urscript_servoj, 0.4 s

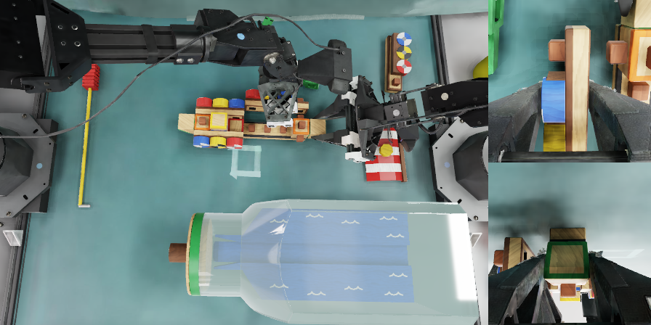R joints -23 -1 65 -39 -22 -159, 77 -149 41, 2 70 -71, -100 2 -1, 30. L joints 16 40 -18 -5 54 20, 134 -80 33, -2 -24 -97, -100 3 1, 29. Camera -126 4 667, 21 -1 -98, 1 -100 1
servoj([-0.3930, -0.0088, 1.1362, -0.6843, -0.3892, -2.7790]) # right
rq_move(136) # right
servoj([0.2716, 0.6946, -0.3066, -0.0953, 0.9403, 0.3489]) # left
rq_move(143) # left

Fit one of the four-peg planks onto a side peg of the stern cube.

servoj([-0.3910, -0.0093, 1.1362, -0.6847, -0.3890, -2.7788]) # right
rq_move(255) # right
servoj([0.2563, 0.6583, -0.2587, -0.0881, 0.8978, 0.3188]) # left
rq_move(255) # left
